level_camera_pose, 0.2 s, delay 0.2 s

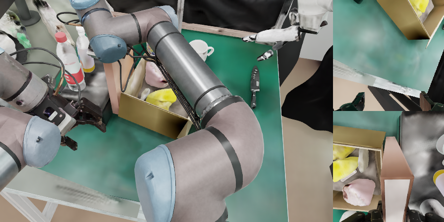R -141 628 741, 13 91 40, -95 0 30, 32. L -168 601 381, 53 85 -3, 83 -51 24, 87. Camera 888, 3 78 62, 100 -3 0
R465657435513591540405500530032 L458650345553585497583449524087

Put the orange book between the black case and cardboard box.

R465659436513591540405500530000
